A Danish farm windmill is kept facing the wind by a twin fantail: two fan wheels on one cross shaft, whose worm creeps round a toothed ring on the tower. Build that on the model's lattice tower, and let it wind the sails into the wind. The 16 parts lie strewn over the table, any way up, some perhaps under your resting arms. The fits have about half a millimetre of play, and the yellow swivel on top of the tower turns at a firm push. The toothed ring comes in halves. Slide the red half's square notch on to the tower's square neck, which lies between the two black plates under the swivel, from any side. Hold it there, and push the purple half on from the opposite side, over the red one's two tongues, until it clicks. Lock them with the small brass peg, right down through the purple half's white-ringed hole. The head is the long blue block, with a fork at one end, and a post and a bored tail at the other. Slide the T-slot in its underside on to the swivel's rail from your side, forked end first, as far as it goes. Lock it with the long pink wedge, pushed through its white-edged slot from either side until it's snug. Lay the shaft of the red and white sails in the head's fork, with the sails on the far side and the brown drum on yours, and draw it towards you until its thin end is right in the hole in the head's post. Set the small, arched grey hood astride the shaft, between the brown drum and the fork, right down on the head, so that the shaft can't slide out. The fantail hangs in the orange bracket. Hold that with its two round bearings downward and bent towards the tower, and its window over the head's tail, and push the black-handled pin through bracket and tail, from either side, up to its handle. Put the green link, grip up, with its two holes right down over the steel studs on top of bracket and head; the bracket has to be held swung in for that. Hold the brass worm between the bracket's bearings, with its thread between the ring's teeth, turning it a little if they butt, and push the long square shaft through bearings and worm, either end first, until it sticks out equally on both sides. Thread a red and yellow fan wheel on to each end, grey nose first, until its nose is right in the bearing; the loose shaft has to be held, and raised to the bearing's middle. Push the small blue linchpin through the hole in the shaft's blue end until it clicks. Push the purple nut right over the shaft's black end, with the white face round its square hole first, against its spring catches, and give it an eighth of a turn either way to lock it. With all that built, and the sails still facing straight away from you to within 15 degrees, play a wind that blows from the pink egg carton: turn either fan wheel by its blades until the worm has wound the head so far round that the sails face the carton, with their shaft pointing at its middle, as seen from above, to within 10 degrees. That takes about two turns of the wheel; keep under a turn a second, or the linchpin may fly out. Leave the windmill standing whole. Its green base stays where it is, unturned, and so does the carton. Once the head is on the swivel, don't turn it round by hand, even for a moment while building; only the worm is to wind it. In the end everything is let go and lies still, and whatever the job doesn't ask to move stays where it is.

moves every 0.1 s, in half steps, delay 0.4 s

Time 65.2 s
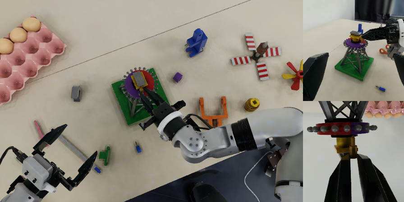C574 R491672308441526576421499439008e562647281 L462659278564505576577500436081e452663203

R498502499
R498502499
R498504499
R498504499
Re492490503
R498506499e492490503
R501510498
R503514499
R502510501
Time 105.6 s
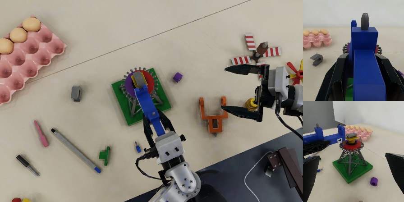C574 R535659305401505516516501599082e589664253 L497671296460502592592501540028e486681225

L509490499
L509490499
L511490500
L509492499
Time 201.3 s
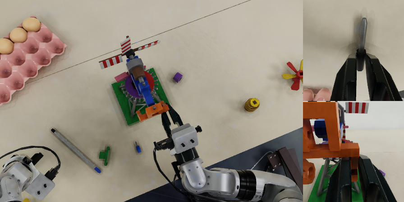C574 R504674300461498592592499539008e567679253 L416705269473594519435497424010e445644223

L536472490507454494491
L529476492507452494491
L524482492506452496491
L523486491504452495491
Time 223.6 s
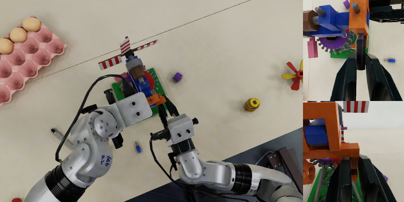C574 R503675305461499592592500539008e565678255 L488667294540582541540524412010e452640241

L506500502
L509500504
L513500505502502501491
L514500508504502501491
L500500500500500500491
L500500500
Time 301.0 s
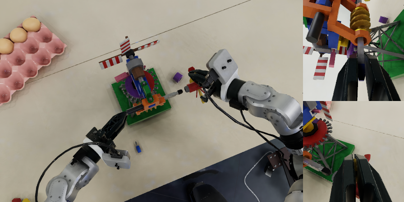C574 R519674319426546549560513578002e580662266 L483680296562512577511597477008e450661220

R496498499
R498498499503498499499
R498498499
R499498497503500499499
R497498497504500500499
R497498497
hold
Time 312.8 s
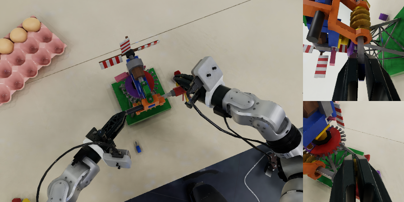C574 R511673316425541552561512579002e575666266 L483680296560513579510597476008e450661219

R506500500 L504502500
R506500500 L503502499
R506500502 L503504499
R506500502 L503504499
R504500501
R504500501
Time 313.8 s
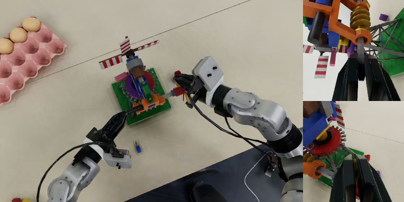C574 R511673316424541551560512579002e575666266 L483680296560513579510597476008e450661219

R504500500 L498504499
R505500498 L496504499500502500493
R504500500 L496502500
hold
R503498503
R503498503
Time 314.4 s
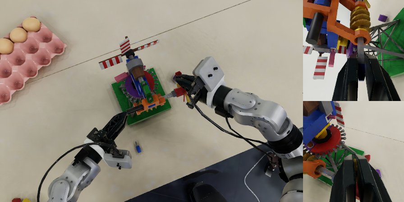C574 R512674316424541551560513579002e576666265 L483680296560513579510597476008e450661219

R503498503
hold
R500498500
R498500499
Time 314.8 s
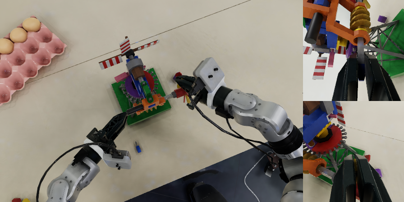C574 R512674316424541551560513579002e576666265 L483681296561513578510597476008e450661219

R496500499
R494500498501502498499
R493500495
R491500495
R486500492
R482500491
R478500490
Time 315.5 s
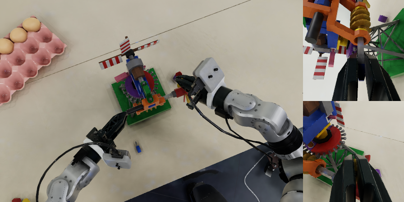C574 R512673316425541552561512579002e575666265 L483680296561513578510597476008e450661220

R475500486
R500500500500500500499
R500500500 L504500500
L507500498
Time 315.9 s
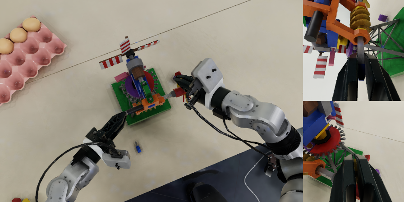C574 R511673316427541554563510577003e575667265 L483681296561513578510597476008e450661220

L504500500
L504500500
hold
R496500499
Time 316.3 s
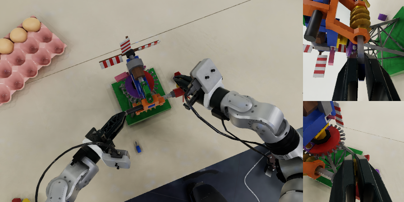C574 R511674316427542554563510577003e574667266 L482681296561513578510597476008e450661220

L503498499
R497498497500496504499
R500498496500494504499 L501498498500498500493
R500498496500494504499
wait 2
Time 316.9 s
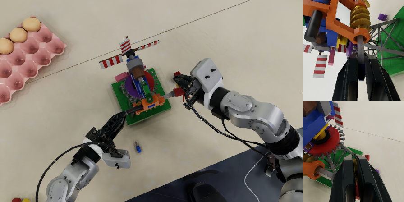C574 R511674316427542554563510577003e574667265 L482681296560513579510597476008e450661219

hold
hold
hold
R497500497
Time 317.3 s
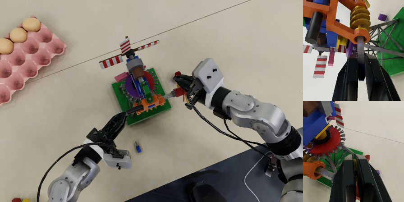C574 R511673316425540553562511578003e575667265 L483681296560513579510597476008e450661219

R495500496499498502499
R491500495
R490500494499498504499
R486500492
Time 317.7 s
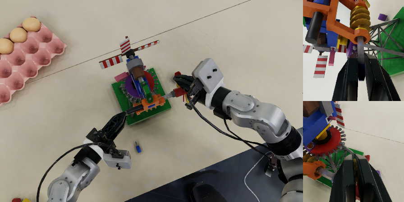C574 R511673316425540553561511578003e575667265 L483680296560513579510597476008e450661219

R483500489
R479500488
R500500500500500500499
R500500500
R500500500 L504498500
R502500501
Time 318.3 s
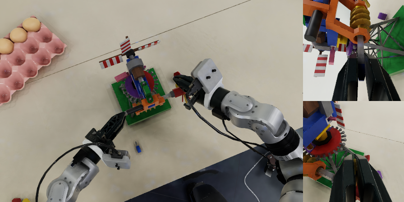C574 R511674316426540554562512577003e575667265 L482681296560514579509597476008e450661219

R504500501
R506500500
R504502500
R504502501
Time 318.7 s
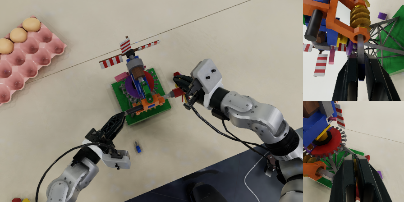C574 R511674316425539553562512578003e575667265 L482681296559514579509597476008e450661219

hold
hold
R504500501
R504500500 L502500501
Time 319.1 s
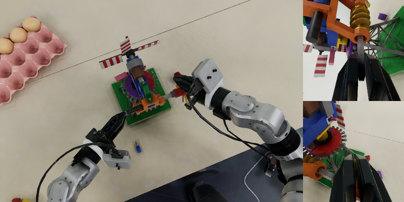C574 R511673316425539553561512578002e575667265 L482680296560514579510597476008e450661219

R505500498
R505500498501502498499 L504502501
R503500497 L501502503
hold
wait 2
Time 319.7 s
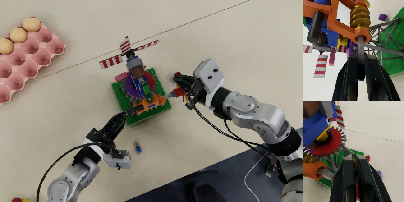C574 R511673316425539553562512578002e575667264 L483680296560513579510597476008e450661219

hold
R497502497
R495500496499498502499
R493502495
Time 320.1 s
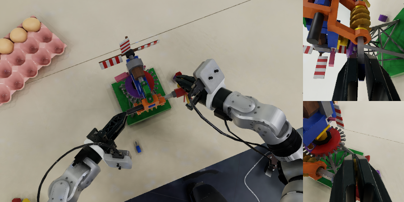C574 R512673316425539554562512578002e575667264 L483680296560513579510597476008e450661219

R491502495
R490500494
R488500493501496503499
R482500491
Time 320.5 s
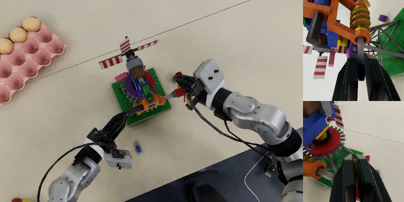C574 R512673316426539554562511577002e575667264 L483680296560513579510597476008e450661219

R478500490
R478498490
R500500500500500500499 L505496498
R500500500 L508496497
R500500500 L508496497
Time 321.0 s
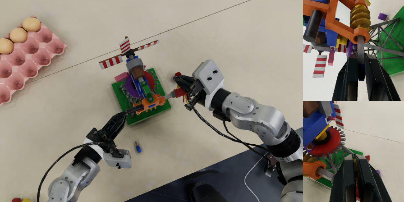C574 R511674316426539555563511577002e575668264 L482681297559514579510597476008e450661219

R502498501 L506496496
R504500500 L506496496
R504498500 L505496498
R504498500 L503498497
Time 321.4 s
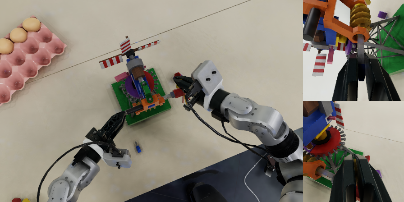C574 R511674316426539555563511577003e575668264 L482681297559514580510597476008e450661219

hold
hold
R503500503
R505502504
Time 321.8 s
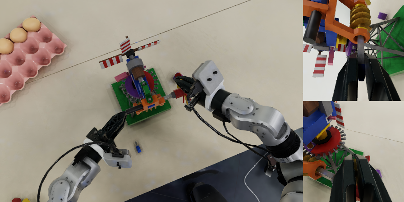C574 R511674315426539555563511577002e575668264 L483681297559514579510597476008e450661219

R504502506
R504502506
R504500506 L497502503
R504500506 L497502503500498500493
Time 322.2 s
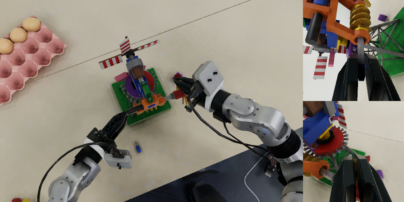C574 R511673315425538554562512578002e575668264 L483681296560513579510597476008e450661219

R504498506503500499499 L497502503
R502498505 L494500504
R502498505 L497500503
R502500505 L497502503
L497502503
L497502503
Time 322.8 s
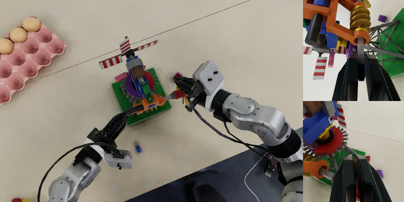C574 R511673315424538553561512578002e575668264 L483681296560513579510597476008e450661219

L497500501
hold
hold
R498500499
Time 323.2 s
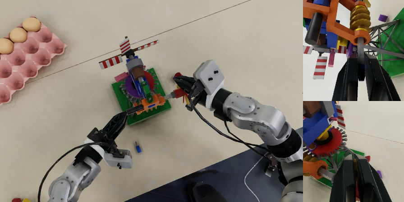C574 R511673315425538554561512578002e575667264 L483681296560513579510597476008e451662219

R494500498
R493500497
R490500494500498500499
R488500491
R488498491
R483498489
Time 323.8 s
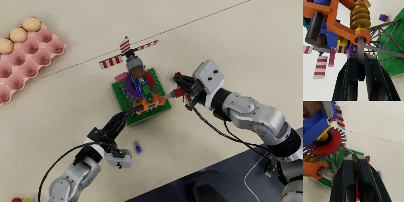C574 R511673316425538554562511578002e575667264 L483680297560513579510597477008e451662219

R479498488
R476498484
R500500500500500500499
R500500500
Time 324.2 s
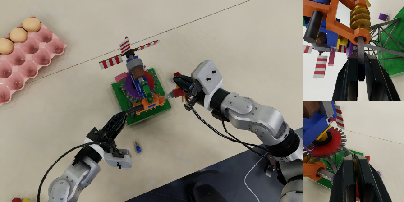C574 R511673316426539555563510577003e575668264 L483681297559513579510597476008e450661219

L504500500
hold
hold
hold
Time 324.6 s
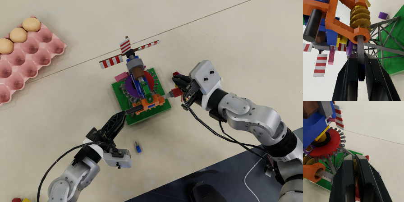C574 R510673316427539556564509576003e574668265 L482681297559514580510597476008e450661219

L503498499
R499498497
R500498496 L503498497
R500498494 L503496497500498500493
R500496494 L503496497
R500496494 L501496498499498502493
R500498496
R500500496
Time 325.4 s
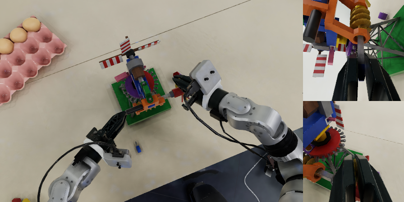C574 R510674316427539556564509577003e574668265 L483681297559514580510597476008e450661219

R498500495
R498500495
R498500495
hold
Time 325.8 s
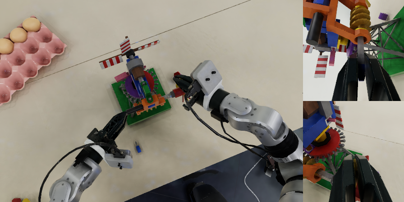C574 R511673316427539557564509576003e574668264 L483680296558514580510597476008e450661218

hold
hold
hold
hold
